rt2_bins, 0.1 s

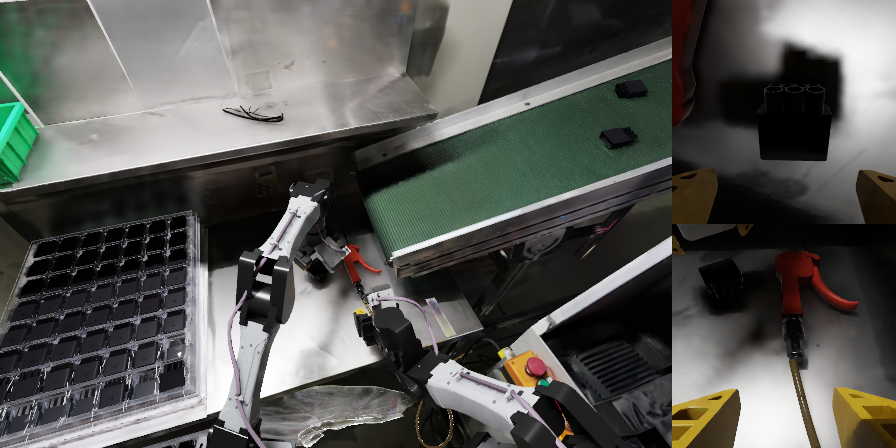R 306 -32 97, 81 30 -50, 35 -94 1, 47. L 470 120 75, 3 0 -100, -76 65 -2, 72. Camera -59 30 841, 65 4 -76, 6 -100 0

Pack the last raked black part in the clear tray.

0 128 128 128 128 128 128 126 126 129 119 128 130 127 58
